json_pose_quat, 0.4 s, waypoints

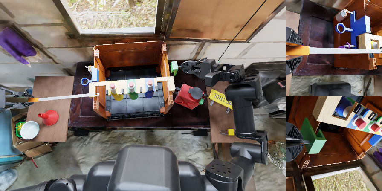R 508 -194 338, 39 77 -51, 71 11 70, 6. L 330 528 344, 18 -57 -80, -98 -11 -15, 20. Camera 150 -1 1049, 28 1 -96, 0 -100 -1
{"right": {"position": [0.508, -0.194, 0.338], "rotation": [0.038, -0.450, -0.743, -0.494], "gripper": 0.006}, "left": {"position": [0.330, 0.528, 0.344], "rotation": [0.151, 0.691, -0.651, 0.275], "gripper": 0.020}}

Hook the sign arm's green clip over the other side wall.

{"right": {"rotation": [0.035, -0.449, -0.745, -0.493], "gripper": 0.000}, "left": {"position": [0.350, 0.526, 0.323], "rotation": [0.214, 0.697, -0.643, 0.232], "gripper": 0.000}}
